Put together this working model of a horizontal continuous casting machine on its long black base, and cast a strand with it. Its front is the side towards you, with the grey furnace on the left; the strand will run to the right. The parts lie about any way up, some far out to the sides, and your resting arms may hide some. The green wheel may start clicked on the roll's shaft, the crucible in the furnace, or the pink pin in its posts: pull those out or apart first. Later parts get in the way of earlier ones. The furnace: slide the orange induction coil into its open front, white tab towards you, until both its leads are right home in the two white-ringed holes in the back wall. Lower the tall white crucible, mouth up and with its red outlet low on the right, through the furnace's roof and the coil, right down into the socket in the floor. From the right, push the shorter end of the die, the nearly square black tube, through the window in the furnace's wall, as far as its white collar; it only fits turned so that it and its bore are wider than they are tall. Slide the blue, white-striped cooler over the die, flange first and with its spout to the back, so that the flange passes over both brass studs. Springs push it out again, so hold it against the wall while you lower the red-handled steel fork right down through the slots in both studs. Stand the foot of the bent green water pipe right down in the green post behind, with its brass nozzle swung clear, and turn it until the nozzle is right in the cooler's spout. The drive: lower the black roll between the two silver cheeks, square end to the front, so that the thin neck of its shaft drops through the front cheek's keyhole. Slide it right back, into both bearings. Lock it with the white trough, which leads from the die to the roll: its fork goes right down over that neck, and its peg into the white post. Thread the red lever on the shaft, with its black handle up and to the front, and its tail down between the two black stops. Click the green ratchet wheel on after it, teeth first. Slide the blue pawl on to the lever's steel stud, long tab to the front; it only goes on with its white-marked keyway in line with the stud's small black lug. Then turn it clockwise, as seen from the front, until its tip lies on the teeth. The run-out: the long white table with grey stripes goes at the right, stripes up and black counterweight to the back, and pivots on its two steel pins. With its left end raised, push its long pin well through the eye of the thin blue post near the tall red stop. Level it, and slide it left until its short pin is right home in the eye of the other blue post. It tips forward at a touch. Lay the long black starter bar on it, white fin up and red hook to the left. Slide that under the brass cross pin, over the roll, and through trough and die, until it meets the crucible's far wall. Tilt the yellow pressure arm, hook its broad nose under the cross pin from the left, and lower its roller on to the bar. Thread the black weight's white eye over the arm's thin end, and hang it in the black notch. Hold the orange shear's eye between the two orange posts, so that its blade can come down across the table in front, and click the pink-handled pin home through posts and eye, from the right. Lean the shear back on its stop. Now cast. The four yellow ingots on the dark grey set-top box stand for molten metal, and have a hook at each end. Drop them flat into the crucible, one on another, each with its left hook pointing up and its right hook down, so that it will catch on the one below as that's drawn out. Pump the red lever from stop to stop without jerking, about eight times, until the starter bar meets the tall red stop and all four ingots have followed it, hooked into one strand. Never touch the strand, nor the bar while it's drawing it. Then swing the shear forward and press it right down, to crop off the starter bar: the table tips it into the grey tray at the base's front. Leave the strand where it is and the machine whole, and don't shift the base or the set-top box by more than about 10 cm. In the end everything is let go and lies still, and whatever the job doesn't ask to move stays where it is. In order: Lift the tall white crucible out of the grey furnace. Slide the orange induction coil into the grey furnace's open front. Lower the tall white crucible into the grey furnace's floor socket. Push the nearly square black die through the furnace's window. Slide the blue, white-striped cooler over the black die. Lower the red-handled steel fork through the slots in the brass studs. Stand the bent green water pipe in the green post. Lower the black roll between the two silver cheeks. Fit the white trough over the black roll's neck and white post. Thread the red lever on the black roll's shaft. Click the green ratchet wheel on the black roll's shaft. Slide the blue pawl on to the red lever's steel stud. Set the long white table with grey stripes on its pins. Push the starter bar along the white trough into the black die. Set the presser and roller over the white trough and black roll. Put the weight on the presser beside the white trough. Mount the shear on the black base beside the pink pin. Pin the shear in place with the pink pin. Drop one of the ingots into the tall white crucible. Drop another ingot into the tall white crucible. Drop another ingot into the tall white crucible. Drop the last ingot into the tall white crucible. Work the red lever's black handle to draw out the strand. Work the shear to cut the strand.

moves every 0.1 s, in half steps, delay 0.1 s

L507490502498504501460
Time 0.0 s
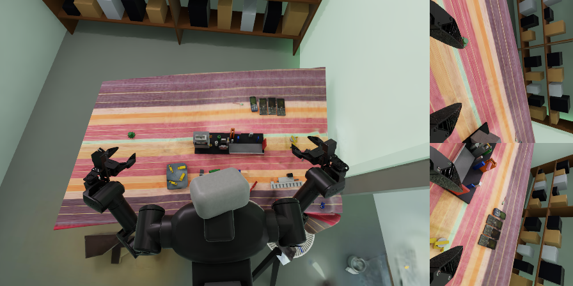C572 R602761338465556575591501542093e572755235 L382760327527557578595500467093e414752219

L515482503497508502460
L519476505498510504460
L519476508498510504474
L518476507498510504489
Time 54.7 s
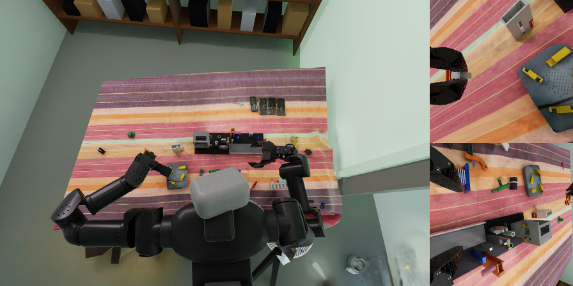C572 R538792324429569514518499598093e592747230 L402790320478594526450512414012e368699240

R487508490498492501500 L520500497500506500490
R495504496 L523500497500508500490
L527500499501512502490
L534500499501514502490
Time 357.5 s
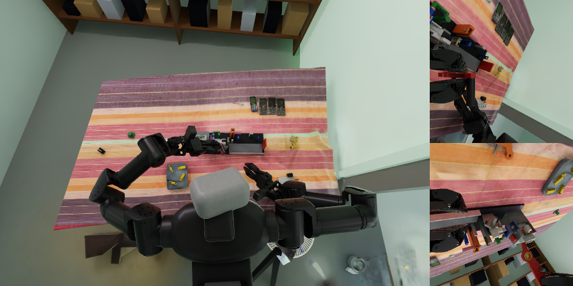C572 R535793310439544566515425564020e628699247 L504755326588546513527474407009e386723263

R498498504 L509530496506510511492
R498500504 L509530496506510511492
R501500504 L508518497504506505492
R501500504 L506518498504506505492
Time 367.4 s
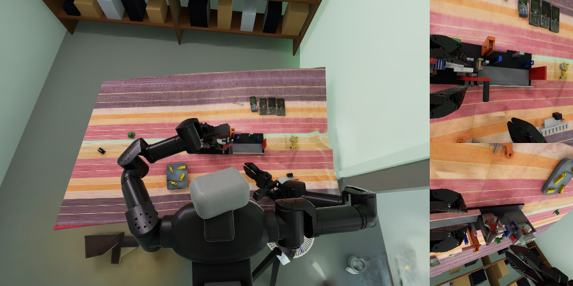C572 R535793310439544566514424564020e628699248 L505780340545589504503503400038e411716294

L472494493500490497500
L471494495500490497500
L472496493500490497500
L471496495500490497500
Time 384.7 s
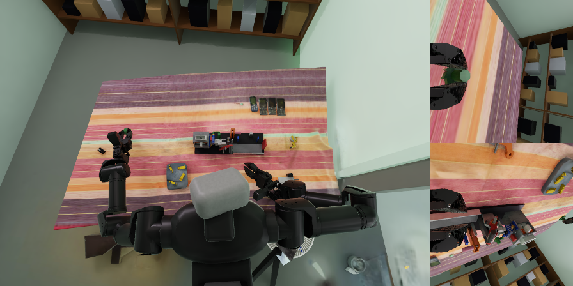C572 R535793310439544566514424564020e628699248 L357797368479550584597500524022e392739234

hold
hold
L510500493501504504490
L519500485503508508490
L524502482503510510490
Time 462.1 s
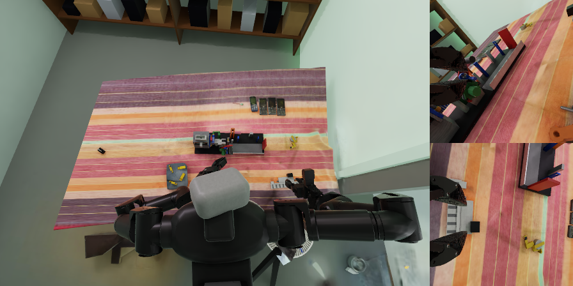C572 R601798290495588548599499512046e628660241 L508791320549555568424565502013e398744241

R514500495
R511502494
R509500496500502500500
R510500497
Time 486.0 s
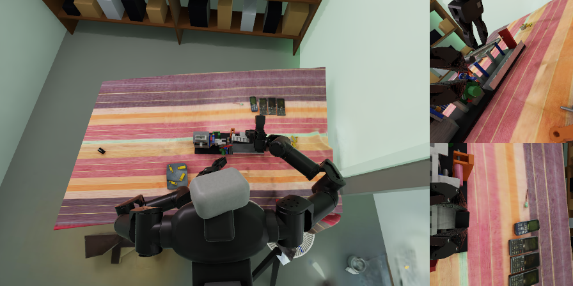C572 R549798363499584555600503497033e610723271 L508791320549555568424565502013e398744241

R498518487
R493518488
R490518487
R488518487
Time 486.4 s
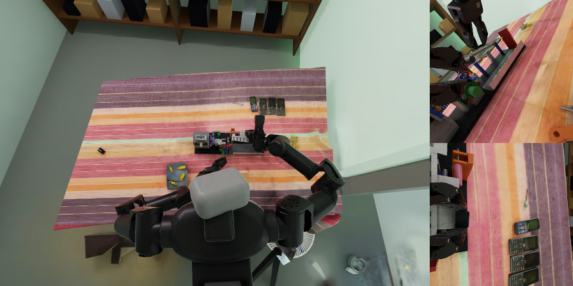C572 R549798363501584554600502496033e609723272 L508791320549555568424565502013e398744241

R488518487
R489518486
R489518486
R489518486
R488518484
R488518484
R488518484
R488516484
R488516484
R488518484
R488518484
R488516484
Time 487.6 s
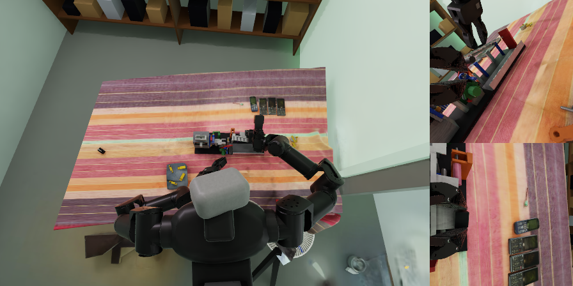C572 R549798364502584555600501496033e609723272 L508791320549555568424565502013e398744241

R488516484
R492512486505498514490
R495506486515500523490
R500500500500500500490
R500500500500500500490
R498498504
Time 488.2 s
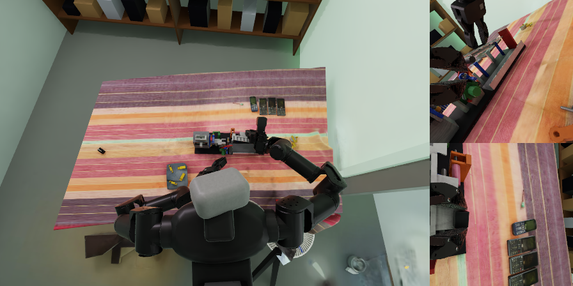C572 R549798364497581558600506496033e611723269 L508791320549555568424565502013e398744241

hold
hold
hold
R498496497510500513490
R498494497520500523490
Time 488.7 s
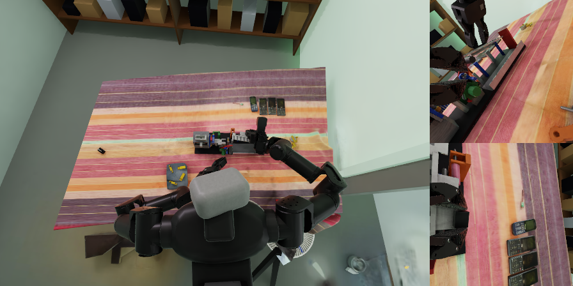C572 R549798364496580560600509496033e611723267 L508791320549555568424565502013e398744241

R500494493524500522490
R498494491525502519490
R500492490527504509490
R503492490530506503490
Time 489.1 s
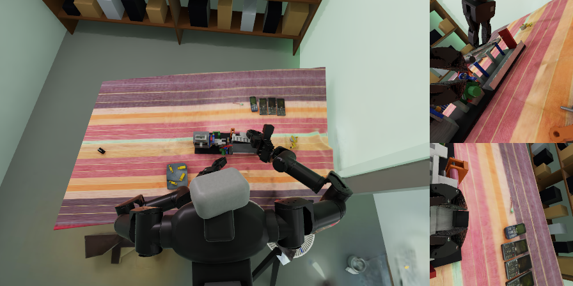C572 R549797364486566573597523498031e615723258 L508791320549555568424565502013e398744241

R503492490532508499490
R503494490532508499490
R502498493517506499490
R500502497
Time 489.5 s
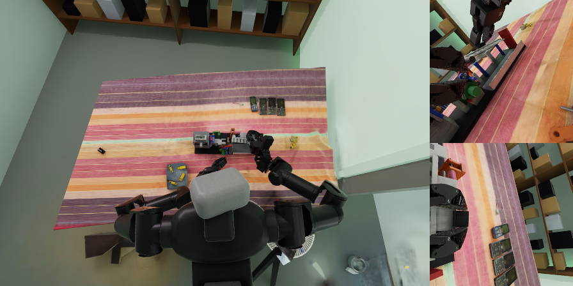C572 R549795362490549587597523499030e614728252 L508791320549555568424565502013e398744241

hold
hold
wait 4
R504502499508502494490
R506502498517504489490
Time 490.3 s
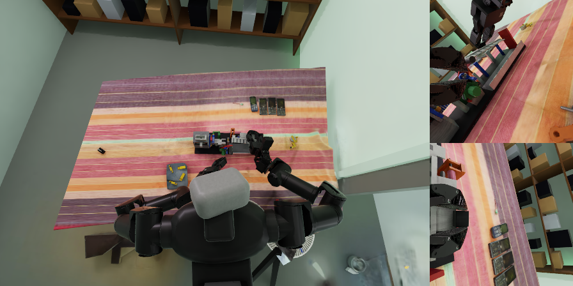C572 R549795362491547588598522498030e613729251 L508791320549555568424565502013e398744241

R509502498512504493490
R513504500505502496490
R516504501
R510504500497500492490
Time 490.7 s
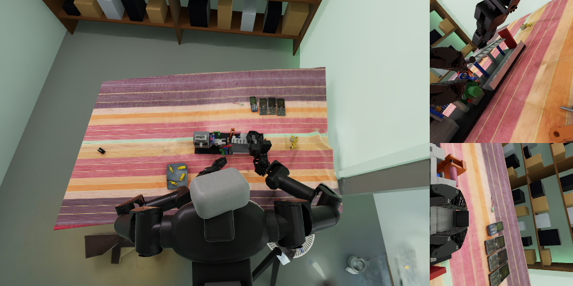C572 R550795362494542591598518498030e611731250 L508791320549555568424565502013e398744241

R507506502492498489490
R505504504491498492490
R504502502
hold
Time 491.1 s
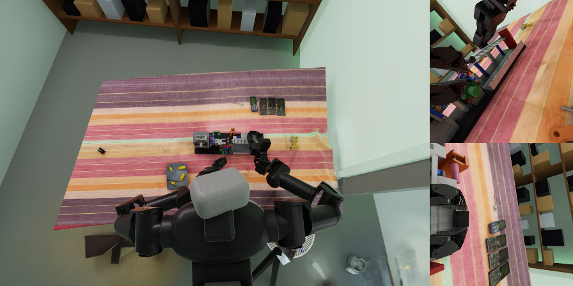C572 R551796362496546589599513498030e612730252 L508791320549555568424565502013e398744241

hold
hold
R496496501
R496496501
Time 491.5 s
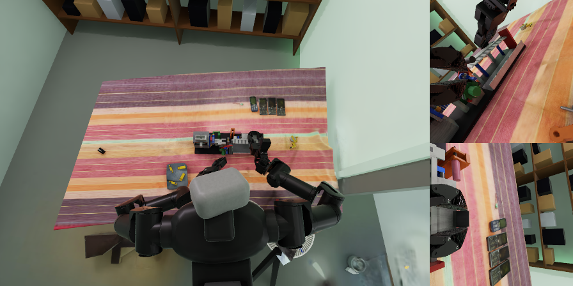C572 R552797362497546589599512497030e612729252 L508791320549555568424565502013e398744241

R496496501
R496496501
R496496501
R497498500
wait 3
R497502502492498499490
R497506502482496496490
R497504502483498498490
R497504502487500492490
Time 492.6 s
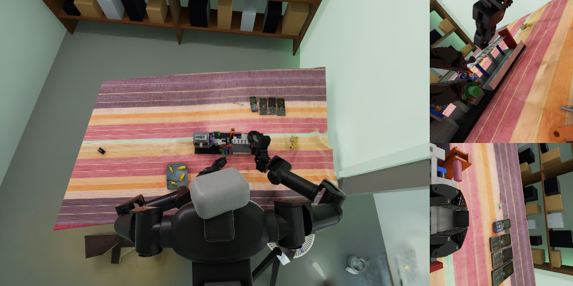C572 R552798362496553585599511498030e613728254 L508791320549555568424565502013e398744241

R497508502486500485490
R497506502488500484490
R498502501494500492490
hold
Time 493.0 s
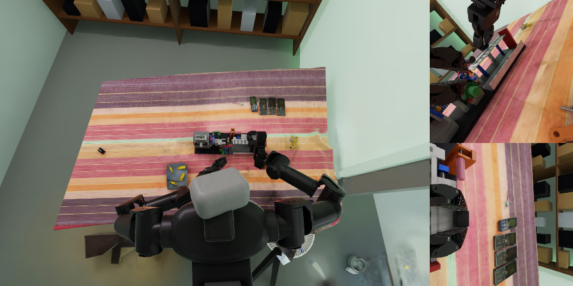C572 R551799363500560580600502498030e612727258 L508791320549555568424565502013e398744241

hold
hold
R496500501
R493500500
R490500500
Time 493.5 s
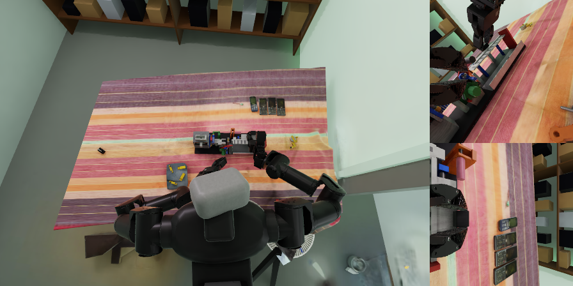C572 R551799363501560580600502498030e612728258 L508791320549555568424565502013e398744241

R488500501
R488500501
R487500500
R487498500
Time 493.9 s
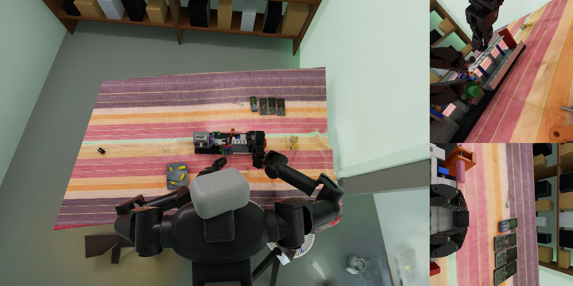C572 R550799363501560580600501497030e611728259 L508791320549555568424565502013e398744241

R486498501
R486500501
R490500500
R494500499
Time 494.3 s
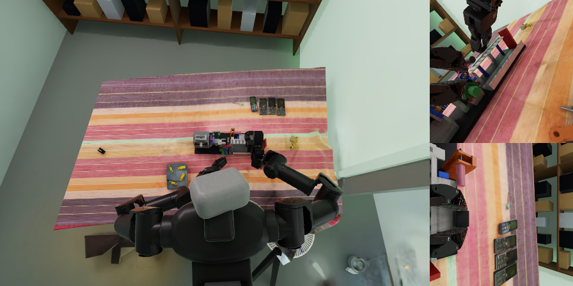C572 R548799363501560580600501497030e610729259 L508791320549555568424565502013e398744241

R494500499
R494500499
R494500499
R494500499
R496500501
R496500501
R496500501
R496500501
R494500499
R494500499
R496500501
R496500501500498500516
R494500499500498500516
R496498501500500500514
R501498502500500500506
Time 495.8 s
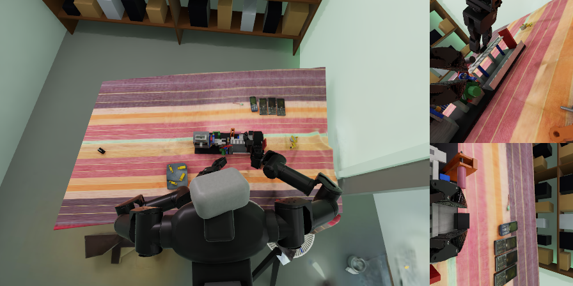C572 R547799362500560580600502498041e610729259 L508791320549555568424565502013e398744241

R507500502
R507500502
R507500502
R508500504
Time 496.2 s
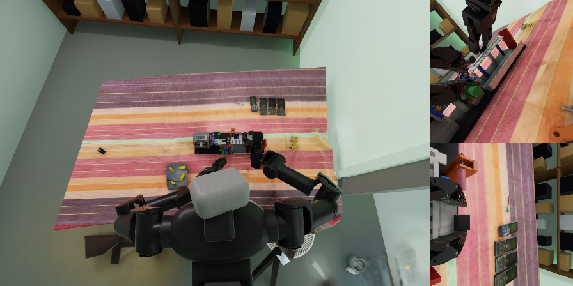C572 R546799362500561580600502499044e610729259 L508791320549555568424565502013e398744241

R508492494
R508484484
R506482478
R507484480
R510486480499500498490
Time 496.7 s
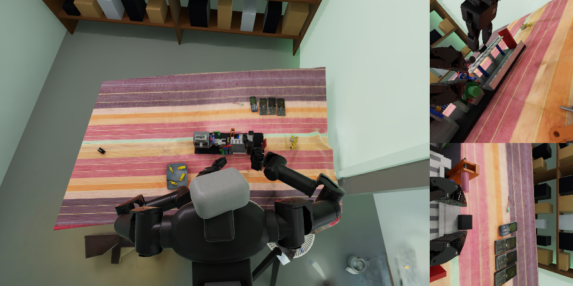C572 R546796359500560580600502499044e612728258 L508791320549555568424565502013e398744241

R517486479500498497490
R519484478500498497492
R517484477499498498500
R516484478499498498500
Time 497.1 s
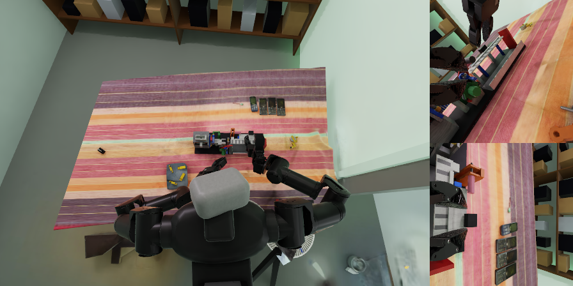C572 R547793354498561579600502501035e616724256 L508791320549555568424565502013e398744241

R518484481500498497500
R517486479500496497500
R513492488
R519492488499496498500
